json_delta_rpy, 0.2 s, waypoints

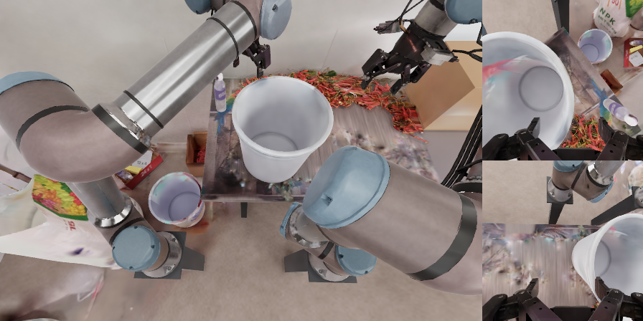R 412 -367 1125, -8 17 -98, 2 99 16, 87. L 518 -3 1096, -5 -5 -100, 60 79 -7, 88. Camera -62 3 1590, 46 2 -89, 2 -100 -1

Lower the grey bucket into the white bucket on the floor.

{"right": {"grip": 1.00}, "left": {"position": {"x": -13.4, "y": -5.6, "z": 4.8}, "rotation": {"roll": -0.5, "pitch": 0.1, "yaw": -2.5}}}
